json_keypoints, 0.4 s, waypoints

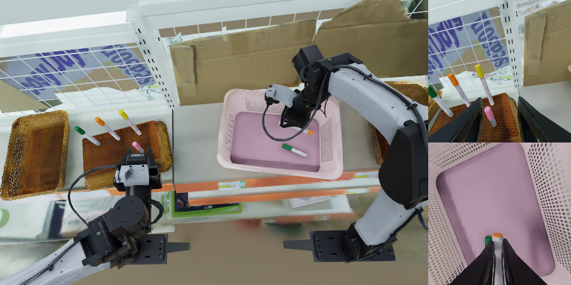R 341 -154 90, -3 32 -95, 88 -44 -18, 11. L 224 234 199, 99 11 -9, 9 -98 -19, 44. Camera 10 11 760, 38 6 -92, -2 -100 -7
{"right": {"points": [344.3, -192.9, 203.7, 327.0, -147.3, 92.9, 354.7, -161.0, 87.4]}, "left": {"points": [105.7, 221.6, 210.7, 227.3, 203.4, 193.4, 221.7, 265.5, 205.6]}}

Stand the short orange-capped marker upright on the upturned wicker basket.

{"right": {"points": [341.9, -159.5, 228.7, 318.5, -99.3, 127.1, 332.2, -111.2, 118.8]}, "left": {"points": [105.1, 226.3, 237.5, 217.4, 177.1, 218.3, 228.6, 232.2, 248.6]}}
